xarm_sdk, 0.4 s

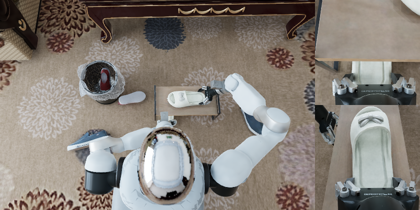R 476 -237 162, -2 50 -87, 100 5 1, 78. L 357 -52 27, 38 -11 -92, 3 -99 13, 81. Camera -4 26 1546, 30 0 -96, 2 -100 1
right.set_servo_cartesian([475.5, -237.3, 161.6, 179.5, -30.0, 93.1])
right.set_gripper_position(657)
left.set_servo_cartesian([357.2, -51.6, 27.0, 171.9, -22.1, 4.5])
left.set_gripper_position(679)

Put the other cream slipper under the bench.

right.set_servo_cartesian([474.9, -237.9, 161.6, 179.5, -30.0, 93.1])
right.set_gripper_position(315)
left.set_servo_cartesian([357.9, -51.0, 24.4, 172.0, -22.4, 4.9])
left.set_gripper_position(795)
